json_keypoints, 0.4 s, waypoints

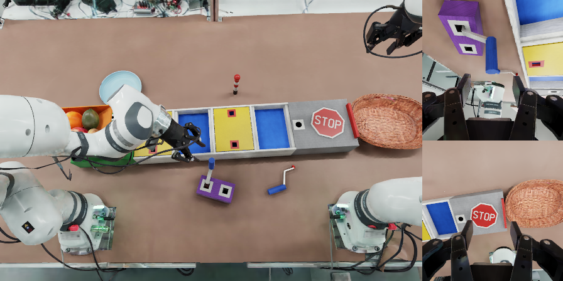R 448 -504 390, 0 0 -100, -10 -99 0, 56. L 187 66 182, -28 -62 -73, 95 -30 -11, 55. Camera -80 9 1036, 34 2 -94, -1 -100 -2
{"right": {"points": [448.3, -503.5, 509.5, 451.7, -465.9, 389.5, 444.0, -541.3, 389.5]}, "left": {"points": [221.3, 140.4, 270.1, 222.7, 55.1, 177.8, 151.9, 77.7, 186.2]}}

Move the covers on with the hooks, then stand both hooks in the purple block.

{"right": {"points": [448.2, -503.7, 509.5, 451.7, -465.7, 389.5, 444.0, -541.5, 389.5]}, "left": {"points": [206.1, 114.7, 243.8, 209.3, 31.1, 149.9, 137.9, 53.0, 158.1]}}
